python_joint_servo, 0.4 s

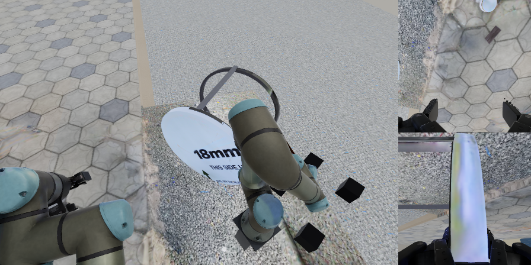R joints -23 -103 153 -88 -55 -154, 248 -399 381, 77 39 -50, -43 90 3, 46. L joints 73 -127 113 -103 -81 -14, 372 318 727, 48 2 -88, 0 100 2, 88. Camera -69 118 1321, 53 -34 -77, -54 -84 0
right.servo_j([-0.393, -1.799, 2.668, -1.533, -0.964, -2.689])
right.gripper.move(0.046)
left.servo_j([1.269, -2.215, 1.967, -1.805, -1.417, -0.249])
left.gripper.move(0.088)

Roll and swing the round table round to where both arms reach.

right.servo_j([-0.411, -1.767, 2.663, -1.542, -0.978, -2.710])
right.gripper.move(0.006)
